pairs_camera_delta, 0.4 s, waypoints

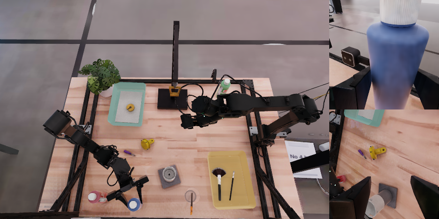R 98 64 844, -58 32 75, 78 -6 62, 49. L -123 395 832, 41 91 -9, -90 39 -19, 48. Camera 1025, -1 -43 -90

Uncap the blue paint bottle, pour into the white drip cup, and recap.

R: position x=+0 y=+0 z=+0 grip=+1 | L: position x=+0 y=+12 z=+25 rotation rx=+0.1 ry=-0.2 rz=+0.1 grip=-13
